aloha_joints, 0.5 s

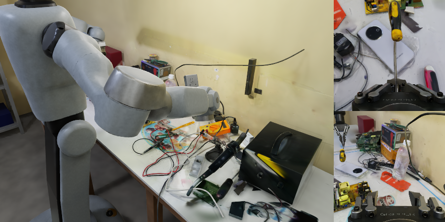R joints -101 6 39 109 56 5 -43, 393 -224 212, 38 82 -43, 91 -41 2, 56. L joints -37 -8 100 -95 -28 -6 65, 355 341 100, -7 -48 -87, -99 13 0, 5. Camera -217 -922 684, 54 68 -49, 78 -62 0
[-0.645, -0.139, 1.746, -1.651, -0.497, -0.104, 1.135, 0.05, -1.768, 0.096, 0.689, 1.903, 0.976, 0.082, -0.749, 0.55]

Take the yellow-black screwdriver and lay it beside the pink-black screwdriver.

[-0.647, -0.080, 1.751, -1.523, -0.475, -0.236, 1.207, 0.00, -1.782, 0.139, 0.725, 1.860, 0.983, 0.089, -0.811, 0.59]
